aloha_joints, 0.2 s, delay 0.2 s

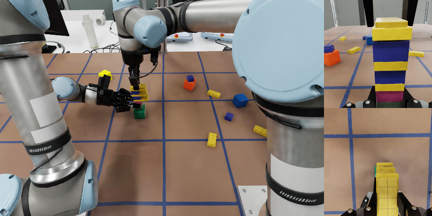R joints 125 -66 84 -109 -91 125, 460 107 181, 0 0 -100, -100 0 0, 31. L joints -73 -115 -126 -74 22 139, 460 110 81, 1 -97 -26, -100 -1 -1, 32. Camera -138 6 668, 69 0 -72, -1 -100 -1
[-1.280, -2.016, -2.208, -1.288, 0.381, 2.418, 0.36, 2.185, -1.156, 1.462, -1.899, -1.591, 2.186, 0.35]

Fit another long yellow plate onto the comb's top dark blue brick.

[-1.280, -2.016, -2.208, -1.288, 0.381, 2.418, 0.00, 2.185, -1.152, 1.469, -1.908, -1.590, 2.185, 0.06]
